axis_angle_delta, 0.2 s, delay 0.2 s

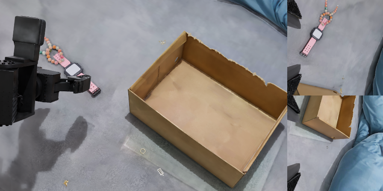R 373 -216 203, 80 15 -58, 18 -98 -1, 82. L 452 337 152, 64 15 -76, 30 -95 7, 73. Camera 172 -36 840, 41 25 -88, 51 -86 0

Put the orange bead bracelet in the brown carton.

left position: 3.3 4.5 -2.4; rotation: -0.24 0.50 0.83 12.6; gripper: 6.6
